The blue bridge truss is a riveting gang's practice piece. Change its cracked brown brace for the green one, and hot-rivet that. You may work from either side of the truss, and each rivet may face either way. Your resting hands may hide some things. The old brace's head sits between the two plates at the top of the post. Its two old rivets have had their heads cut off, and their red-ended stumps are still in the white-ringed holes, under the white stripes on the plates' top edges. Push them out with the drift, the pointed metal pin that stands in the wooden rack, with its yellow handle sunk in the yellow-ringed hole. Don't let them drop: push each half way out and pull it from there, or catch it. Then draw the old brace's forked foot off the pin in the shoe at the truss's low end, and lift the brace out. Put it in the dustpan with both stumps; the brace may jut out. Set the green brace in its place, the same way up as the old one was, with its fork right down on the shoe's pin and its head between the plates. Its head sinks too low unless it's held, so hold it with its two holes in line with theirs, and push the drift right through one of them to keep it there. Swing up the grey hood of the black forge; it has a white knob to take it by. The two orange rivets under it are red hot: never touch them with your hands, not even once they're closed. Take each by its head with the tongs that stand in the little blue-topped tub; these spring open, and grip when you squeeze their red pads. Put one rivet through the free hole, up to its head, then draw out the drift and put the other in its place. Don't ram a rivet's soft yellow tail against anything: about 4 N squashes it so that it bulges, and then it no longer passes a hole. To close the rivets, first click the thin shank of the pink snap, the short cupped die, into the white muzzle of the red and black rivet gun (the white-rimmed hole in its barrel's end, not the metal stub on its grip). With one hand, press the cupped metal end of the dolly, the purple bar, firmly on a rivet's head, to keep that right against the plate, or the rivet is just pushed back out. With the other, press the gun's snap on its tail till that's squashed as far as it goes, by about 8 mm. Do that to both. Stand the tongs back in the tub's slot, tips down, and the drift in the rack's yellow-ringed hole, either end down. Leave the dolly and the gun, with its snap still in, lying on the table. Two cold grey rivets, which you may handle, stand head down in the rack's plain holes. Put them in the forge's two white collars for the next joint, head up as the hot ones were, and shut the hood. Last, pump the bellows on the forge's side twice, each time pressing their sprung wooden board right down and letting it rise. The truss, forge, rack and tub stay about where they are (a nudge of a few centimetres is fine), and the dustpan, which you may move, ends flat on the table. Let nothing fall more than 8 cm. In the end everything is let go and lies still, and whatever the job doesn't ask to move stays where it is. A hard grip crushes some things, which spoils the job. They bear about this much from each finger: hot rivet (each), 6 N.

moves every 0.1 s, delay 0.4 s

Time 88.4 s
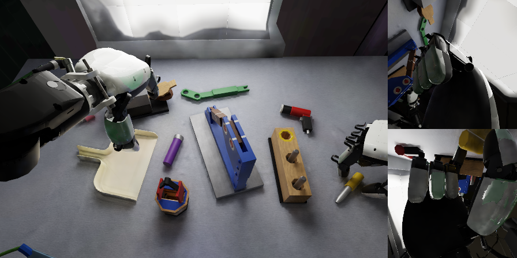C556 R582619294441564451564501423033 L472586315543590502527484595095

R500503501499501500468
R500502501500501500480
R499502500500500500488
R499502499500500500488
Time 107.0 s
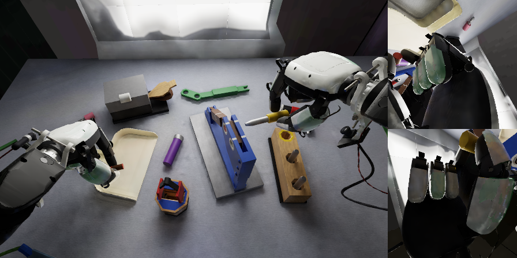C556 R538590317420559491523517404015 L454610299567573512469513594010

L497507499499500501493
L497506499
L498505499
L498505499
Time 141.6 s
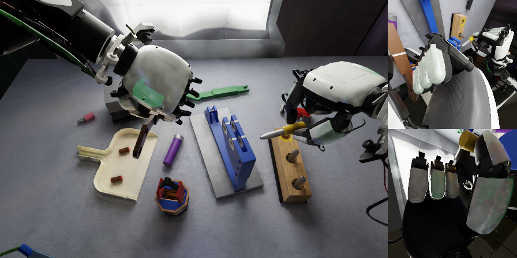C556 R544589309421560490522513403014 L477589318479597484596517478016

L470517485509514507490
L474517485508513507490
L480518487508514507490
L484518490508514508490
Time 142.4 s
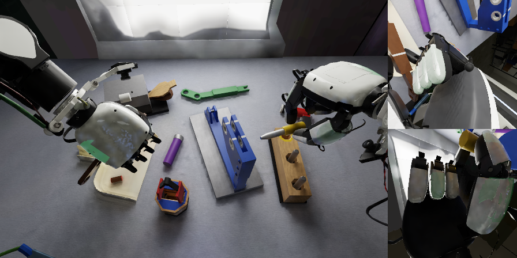C556 R544589309421560490522513403014 L459598311468592521578539451016

L499512497505514508490
L501510498504512506490
L502514498502508503490
L501517498500504502490
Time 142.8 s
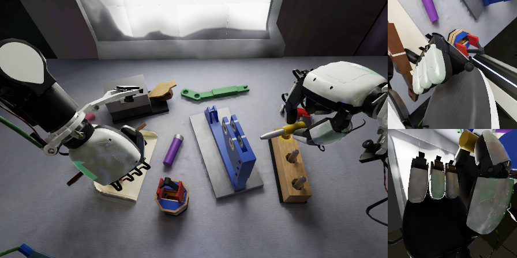C556 R544589309421560490522513403014 L456604310464585539561553441016

L499517498
L500514499
L500509499
L500508499
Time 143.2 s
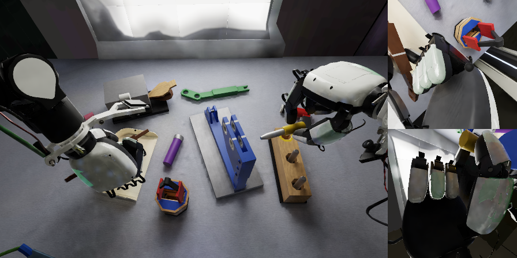C556 R544589309421560490522513403014 L455607310465580549549560437016

L500509499
L500510499
L500511499
L500510499
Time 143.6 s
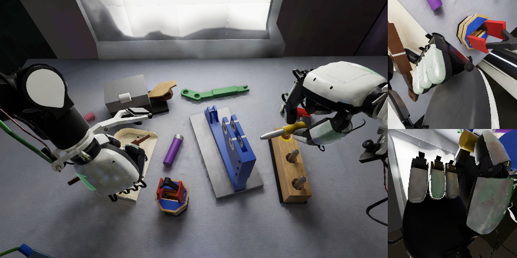C556 R544589309421560490522513403014 L455611310464579549547561436016

L500507498
L500504498
L500502499
L500502499
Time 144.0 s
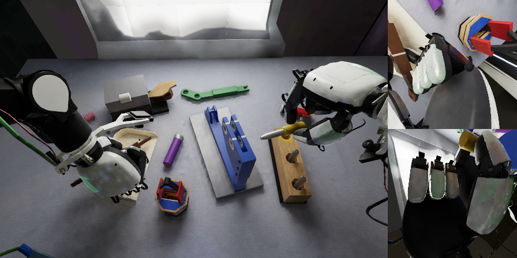C556 R544589309421560490522513403014 L455614310464579549547561436016

L500502499
L500502499
hold
hold
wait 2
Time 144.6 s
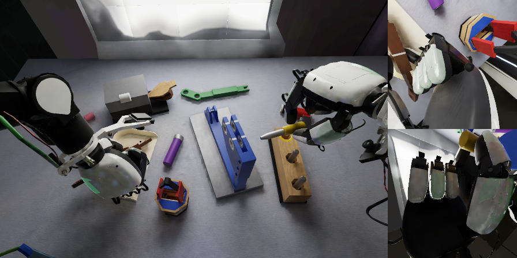C556 R544589309421560490522513403014 L455615310464579549547561436016

L500500500500500500521
L500500499500500500521
L500500500500500500514
L500500500500500500510
L499500500500500500508
L500500500500500500506
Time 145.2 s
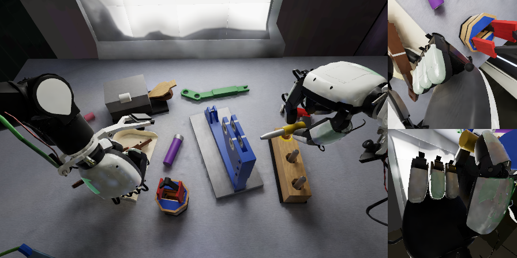C556 R544589309421560490522513403014 L455615310464580549547561436019

L499500500500500500505
L500500500500500500505
L500500500500500500505
L500500500500500500505
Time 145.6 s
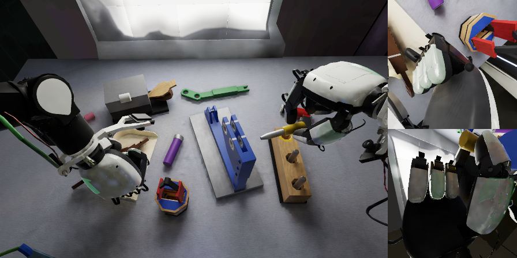C556 R544589309421560490522513403014 L455615310464580549547561436027

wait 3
L500485493500499500509
L501469486500498499509
L500470492501494497508
L496478503502489496506
L492484510502484495505
L492484512502482494505
L494484512501482493505
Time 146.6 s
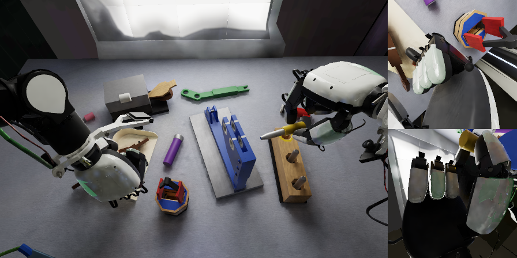C556 R544589309421560490522513403014 L455612307463580547548560436031

L495484512501482493505
L497485512501482492505
L498485511501482492500
L499485511501482491500
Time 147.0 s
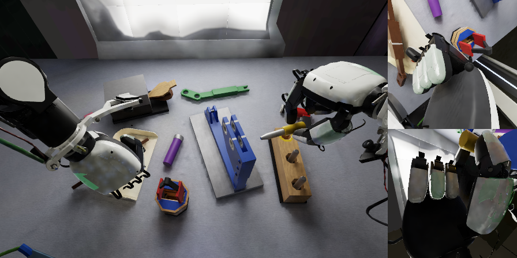C556 R544589309421560490522513403014 L454604308460583539565556448032

L501484511501483491500
L503484510500483490500
L505484510501484490500
L507485510501484489500
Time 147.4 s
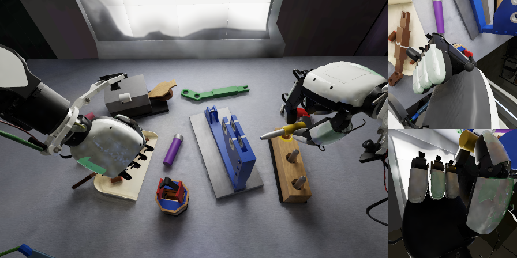C556 R544589309421560490522513403014 L454600311460588528581547466033

L508485511500484489500
L510486510499484489500
L512486512500485488500
L514486512500485488500
